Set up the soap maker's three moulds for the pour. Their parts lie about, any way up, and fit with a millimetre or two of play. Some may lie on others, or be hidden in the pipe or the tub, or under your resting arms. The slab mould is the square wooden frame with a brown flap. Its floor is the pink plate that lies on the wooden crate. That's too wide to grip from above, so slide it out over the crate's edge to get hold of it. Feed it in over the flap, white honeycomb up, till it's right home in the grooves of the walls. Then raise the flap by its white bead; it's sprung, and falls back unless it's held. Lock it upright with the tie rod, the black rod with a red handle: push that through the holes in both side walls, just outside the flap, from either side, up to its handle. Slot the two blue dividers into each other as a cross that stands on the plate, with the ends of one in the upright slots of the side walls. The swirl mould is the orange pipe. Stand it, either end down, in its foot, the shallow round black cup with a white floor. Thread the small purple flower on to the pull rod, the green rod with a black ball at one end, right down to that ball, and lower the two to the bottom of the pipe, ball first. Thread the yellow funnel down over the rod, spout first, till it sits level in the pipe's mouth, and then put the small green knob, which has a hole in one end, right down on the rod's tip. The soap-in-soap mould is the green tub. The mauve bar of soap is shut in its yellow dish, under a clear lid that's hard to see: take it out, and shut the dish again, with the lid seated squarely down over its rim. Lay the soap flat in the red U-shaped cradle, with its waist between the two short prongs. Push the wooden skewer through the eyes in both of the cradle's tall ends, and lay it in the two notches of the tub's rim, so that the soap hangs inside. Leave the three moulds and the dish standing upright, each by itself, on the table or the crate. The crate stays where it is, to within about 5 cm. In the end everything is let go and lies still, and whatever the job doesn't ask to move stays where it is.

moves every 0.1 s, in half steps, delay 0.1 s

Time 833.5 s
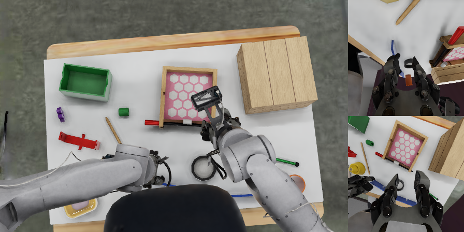C580 R533790298476585547591503541041e597759211 L497819265521598502517495598026e412733239

R522486505502496498500 L500506472494504498500
R518490503 L499504478496504498500
R516492501e529484514 L499504482
R512494499500498498500e533482516 L499504484498502498500
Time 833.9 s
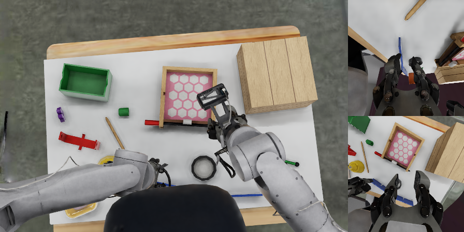C580 R536788298475585547590503543041e601757212 L498820261523597499518497598025e411734238

R514494503 L499504484496502498500
R512494503 L497504486
R510492503500498498500 L499504484498504500500
R508496502e525484516 L499502488
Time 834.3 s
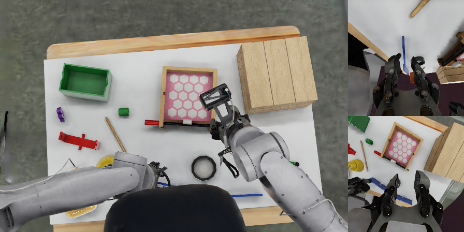C580 R538786298475585547590502545041e605754214 L498820258525597497520498598025e410734237

R506498502e523484513 L496502496
R508500502 L496502498
L496502498
L496502498
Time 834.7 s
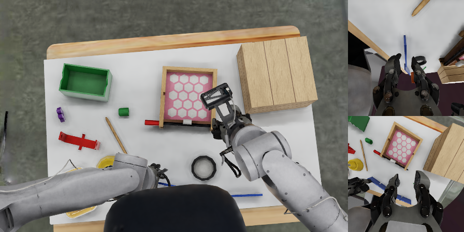C580 R538786298475585547589501545041e608753216 L499820257525597496520498598025e410734237

L496502498
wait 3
L500514500
L502526500
L506528498
L506522498
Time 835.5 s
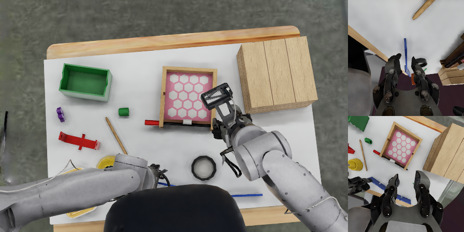C580 R539786298476585547589501545041e608753216 L498824257525597496521498598025e411735236

L506516500
L504510500
L504510500
L504514500
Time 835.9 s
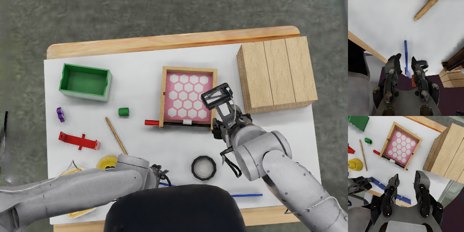C580 R539786298476585547589501545041e608753216 L499827257525597496521498598025e412736236

L504514500
L504514500
L504508500498498498476
L502504500498498500476
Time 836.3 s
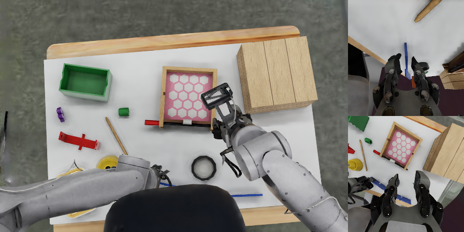C580 R539786298476585547589501545041e608753216 L499829257525597496521499598019e413737236

L502500502500500500488
L500500502500500500495
L500500502500500500495
L500500502500500500495
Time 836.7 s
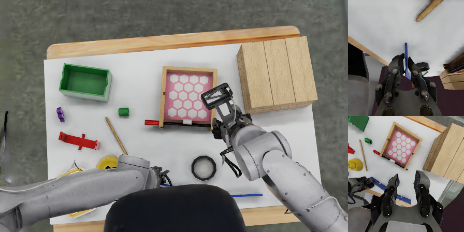C580 R539786298476585547589501545041e608753216 L499829256525597495521499598006e413737236

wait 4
L500470504
L498440506
L501452508
Re519486513 L502452504
Re523482517 L500438498
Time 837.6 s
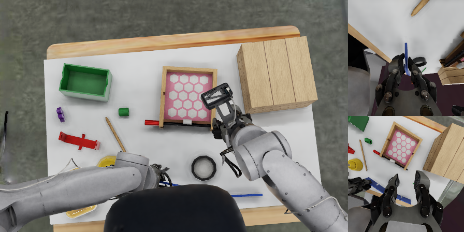C580 R538786298475585547590502544041e608752216 L499821257525597495520500598006e411734237

L504422504
L502422504512502493495
L504424506521506489495
Re521482515 L502452498512506493495
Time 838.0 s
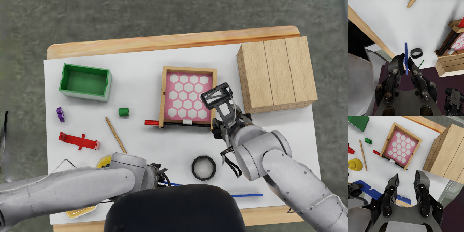C580 R539786299476585547589501545041e611750218 L499805258528596501522492597006e406730237

Re523480517 L502472504519506489495
R504500502 L499480508529508484495
L496482498529512484495
L496484496527512484495
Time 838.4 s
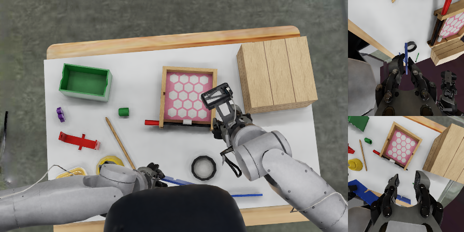C580 R539786298476585547589501545041e613749220 L500800260536592515526474593006e400727233

Re517482515 L498482498529510482496
Re519480517 L496484496529510484495
L496484494529512484495
L498484496529512484495
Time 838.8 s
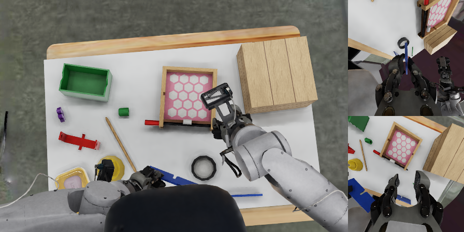C580 R538786298476585547589501545041e614747221 L500796262549581532528450582006e393723226

L496484496527510484495
L498484496527510484495
Re515484513 L496484498529512484495
Re517482515 L494488498529512484495
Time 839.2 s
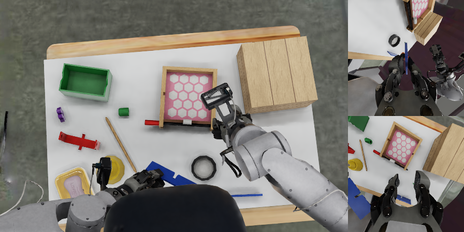C580 R538786298475585547590501545041e615747222 L500791263562564545526429566006e389720220

L492488499529510486495
L494488500529510486495
L496488500529510484495
L496490500529510484495
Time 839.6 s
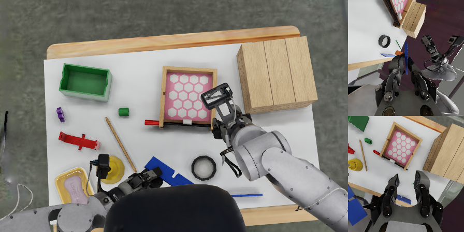C580 R539786298476585547589501545041e616745223 L500787264573544552521413545006e387718216

L496490500529510484495
Re511486511 L496488500529510484495
Re513484513 L498486500529512486496
L500486502529512486495
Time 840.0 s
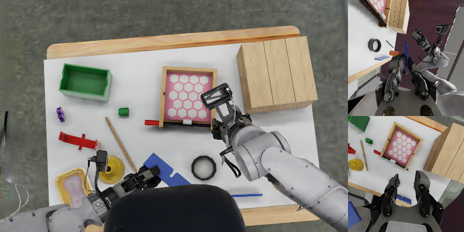C580 R538786298475585547589501545041e617744224 L499783265581522554511403522006e387720215

L500486502531510484495
L498486504531510484495
R487498487489496513492 L498494502517506491495
R476498474480494527492
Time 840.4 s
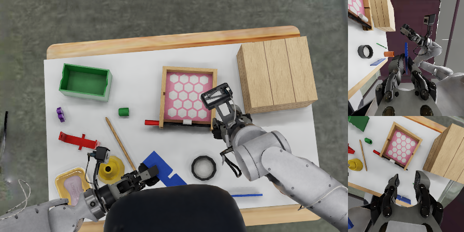C580 R538786298473585545589504546039e618743225 L498780266586502550502400501006e390724216

R482496475478496531495 L504498498
R484498473476494529500 L504498498
R484496475476494529500 L502496498
R481496477478496529500
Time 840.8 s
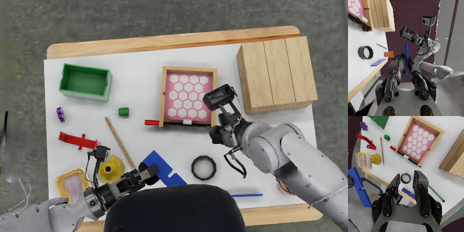C580 R532785292453583528582531548033e619743221 L498780266587501550501400500006e390724217

R481498477478496531500 Le499504488
R480498473476496531500 Le499506486
R482498475476496529500
R480496473476494529500
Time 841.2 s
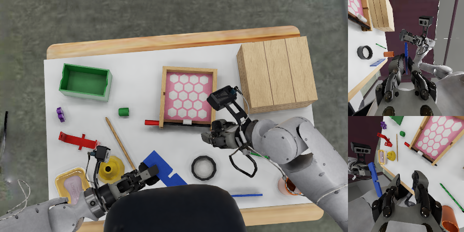C580 R527783285432572511569558543033e618745217 L499780266587501550501400500006e390725215

R480498473474494530500
R478498473474494530500
R478498475476494529500
R478496475476494531500
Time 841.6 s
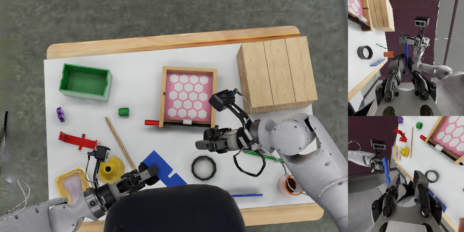C580 R523782280417556495551579535033e615748216 L499780266587501550501400500006e390725215

R478496475474494530500e492506503
R478496475474494528500e494504508
R480498473476494529500
R478496473476494531500 Le501506488
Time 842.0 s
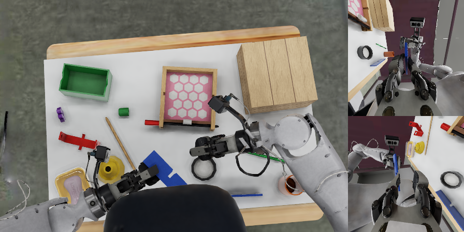C580 R519781275408537484533592523033e613749216 L499780266587501550501400500006e390725215

R485500483485496517500 Le501506486
R485500485487496513500e501498514
R483494483485494519500e503496518
R489500483485494517500
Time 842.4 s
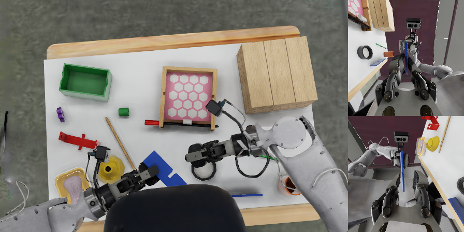C580 R515780271405520477517598513033e610751217 L499780266587501550501400500006e390725213

R495500492491498509500
R492498494492498507490
R491496491491498509490e505494516
R489498489491498511494e507492518
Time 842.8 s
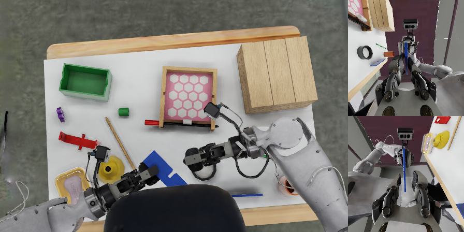C580 R513779268404508474507600505025e608752218 L499780266587501550501400500006e390725213

R493502490489496509500
R493500490489496509500
R492498494494498508500
R496498498e507492512 Le501504490
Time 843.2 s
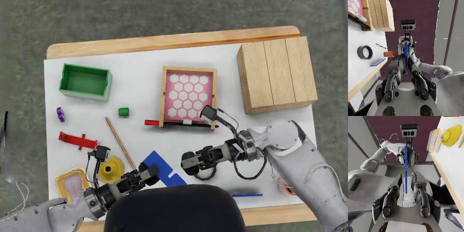C580 R512780267404501472501600500024e608752220 L499780266587501550501400500006e390725213

Re511490513 Le501504490
hold
hold
hold
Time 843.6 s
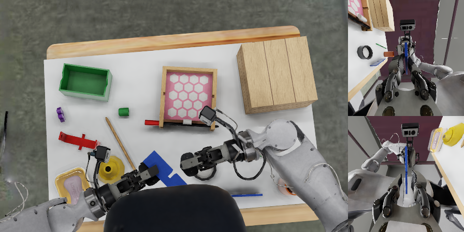C580 R512780266404500472500600499024e609751221 L499780266587501550501400500006e390726212

hold
hold
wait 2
R484498497
R472498494
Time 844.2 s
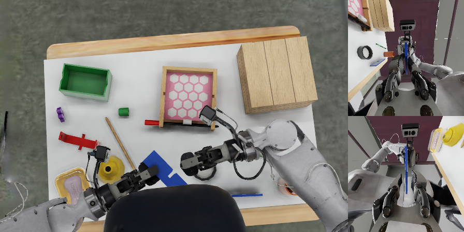C580 R512780267404500472500600499024e609751222 L499780266587501550501400500006e390726212

R471496490502498502500
R474496492e499498516
R480496497e503494518
R488500495
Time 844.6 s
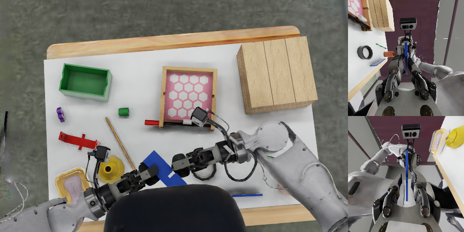C580 R506779265404499472500600499024e608752223 L499780266587501550501400500006e390726212

R488500495
R486500493
R486498493
R486498493
